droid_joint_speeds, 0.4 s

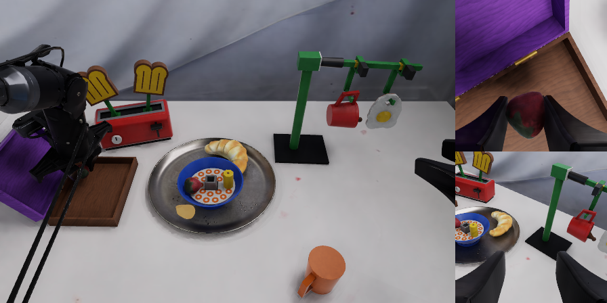R joints -25 53 -24 81 57 -111, 265 -249 247, 82 47 -32, 53 -84 10, 41. L joints -10 123 -89 16 56 -72, 447 296 49, 15 23 -96, 84 -54 0, 28. Camera 17 -5 497, 73 0 -68, -1 -100 -1

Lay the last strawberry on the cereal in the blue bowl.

[0.00, 0.00, 0.00, 0.00, 0.00, 0.00, 0.57, -0.45, 0.02, -0.35, -0.13, 0.11, 0.67, 0.77]
